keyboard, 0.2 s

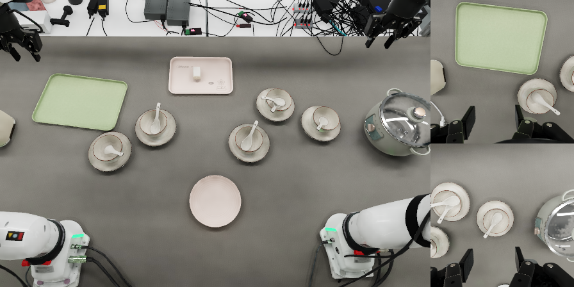R 530 607 600, 0 99 -11, 100 0 -4, 58. L -553 636 544, -5 99 -10, 100 5 2, 56. Camera 1039, 3 92 39, 100 -3 0

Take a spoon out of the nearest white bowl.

R> a45 f12 s6 e6 j3 x22 L> d24 f31 s22 e15 l1 x20
